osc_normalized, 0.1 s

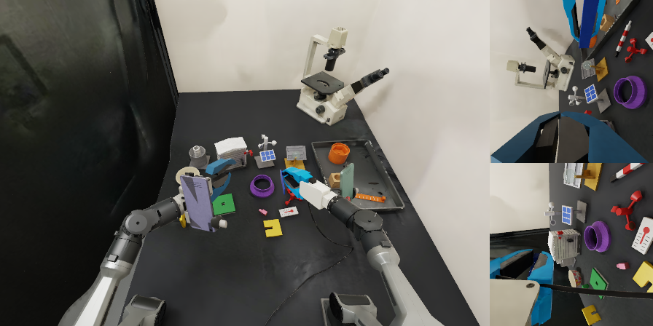R 384 -142 229, 82 46 -35, -36 -6 -93, 12. L 312 47 294, 66 -70 -29, -38 3 -93, 48. Camera -112 -6 858, 66 1 -75, 1 -100 -1

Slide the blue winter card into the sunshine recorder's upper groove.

[-0.009, -0.069, -0.031, -0.048, -0.016, -0.044, 1.00, 0.013, 0.079, -0.004, 0.034, -0.004, 0.051, 0.35]
